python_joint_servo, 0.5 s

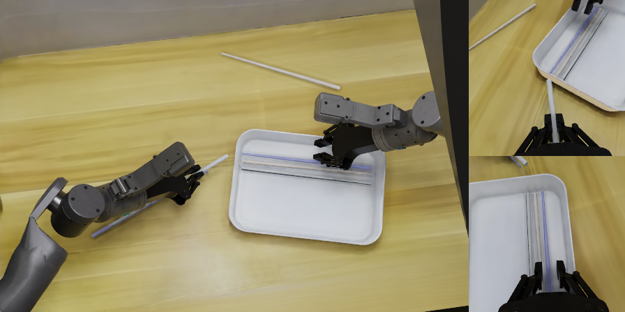R joints 31 56 -53 -84 22 18 55, 403 -202 69, 9 60 -79, 96 -26 -8, 20. L joints -17 40 48 -98 -22 27 -30, 392 26 62, 29 -72 -63, -92 -38 0, 7. Camera 150 -11 1100, 25 -3 -97, -13 -99 0
right.servo_j([0.546, 0.978, -0.919, -1.459, 0.380, 0.322, 0.969])
right.gripper.move(0.020)
left.servo_j([-0.301, 0.690, 0.829, -1.708, -0.376, 0.470, -0.524])
left.gripper.move(0.007)

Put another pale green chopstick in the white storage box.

right.servo_j([0.633, 0.870, -0.917, -1.293, 0.359, 0.316, 0.998])
right.gripper.move(0.026)
left.servo_j([-0.397, 0.562, 0.916, -1.693, -0.320, 0.516, -0.562])
left.gripper.move(0.000)
